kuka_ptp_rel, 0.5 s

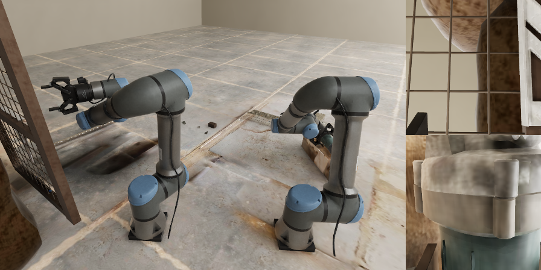R joints -88 -111 -116 -32 46 -13, 564 -609 131, 16 -70 -70, 9 -69 71, 71. L joints -37 -85 -122 27 159 90, 150 698 524, -54 84 0, -1 -1 -100, 87. Camera -706 17 900, 86 6 -51, 8 -100 0

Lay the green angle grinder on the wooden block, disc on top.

R: PTP_REL {A1 0.05, A2 0.06, A3 0.09, A4 -0.14, A5 0.04, A6 0.06}
R: GRIP(86.2)
L: GRIP(87.2)
